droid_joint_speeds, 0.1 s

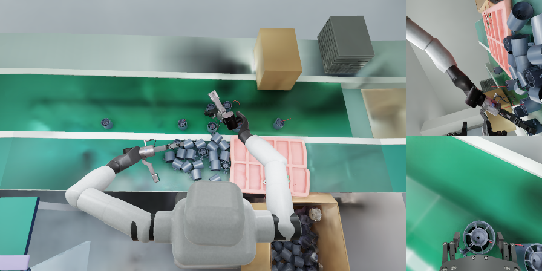R joints 59 9 -85 -39 72 21 -3, 646 -16 47, 61 36 -71, 51 -86 0, 66. L joints -59 64 105 -83 62 -22 62, 374 146 213, 21 -98 0, 26 6 -96, 34. Camera 32 29 1347, 32 0 -95, 0 -100 -1

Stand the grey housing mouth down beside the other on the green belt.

[0.05, 0.29, 0.07, -0.56, 0.09, 0.17, -0.25, 0.00, 0.00, 0.00, 0.00, 0.00, 0.00, 0.00, 0.00, 0.49]
